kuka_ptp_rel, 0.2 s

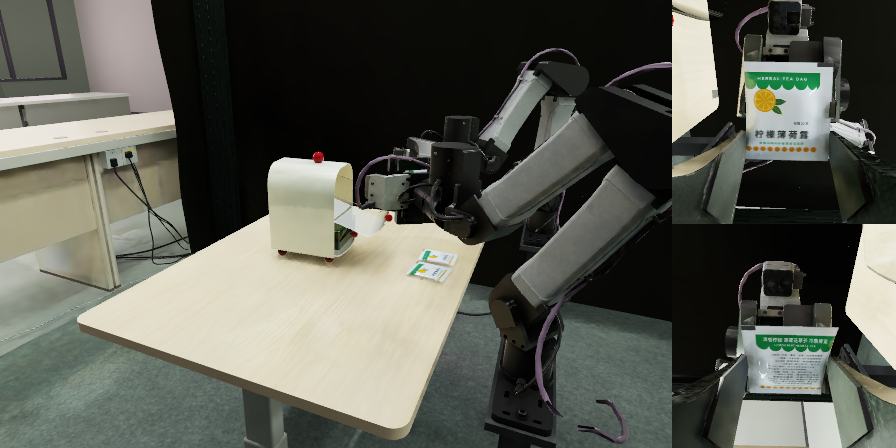R joints 40 87 30 57 -27 88, 234 32 204, 38 92 0, 4 -2 -100, 66. L joints -33 59 13 45 25 -89, 207 55 202, 53 -84 -1, 0 -2 100, 68. Camera 23 883 419, 40 -85 -34, -91 -42 0

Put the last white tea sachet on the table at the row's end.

R: PTP_REL {A1 0.00, A2 0.00, A3 0.05, A4 0.00, A5 -0.05, A6 0.00}
R: GRIP(64.4)
L: PTP_REL {A1 0.00, A2 -0.11, A3 0.00, A4 -0.05, A5 -0.03, A6 0.03}
L: GRIP(64.5)
